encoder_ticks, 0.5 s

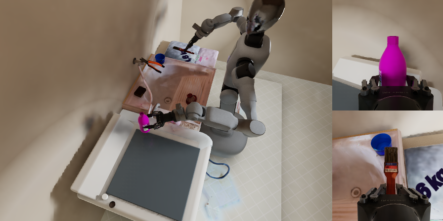R joints -5 23 -34 126 140 -28 70, 469 -207 150, 52 14 -84, -3 -98 -18, 23. L joints 120 -32 -95 -109 -79 28 -17, 480 687 318, 89 40 -24, 41 -91 1, 64. Camera 185 1154 1261, 18 -52 -84, -95 -32 0
1996,2310,1661,3487,3645,1733,2840,23,3411,1683,962,813,1152,2370,1849,64

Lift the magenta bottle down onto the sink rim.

2056,2302,1631,3461,3660,1724,2815,0,3438,1719,963,695,1121,2366,1913,50
